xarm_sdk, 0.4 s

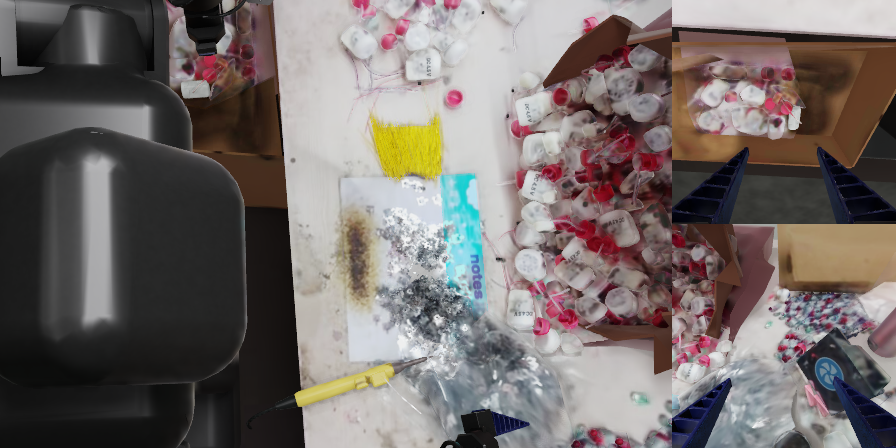R 449 -218 175, 82 13 -55, 16 -99 1, 103. L 32 452 25, 0 0 -100, 9 -100 0, 70. Camera 207 -105 1261, 1 19 -98, 100 -5 0
right.set_servo_cartesian([449.1, -218.3, 175.0, 179.1, -56.5, 10.2])
right.set_gripper_position(850)
left.set_servo_cartesian([32.4, 452.3, 24.8, 179.8, 0.2, 4.9])
left.set_gripper_position(577)

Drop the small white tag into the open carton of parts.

finish()
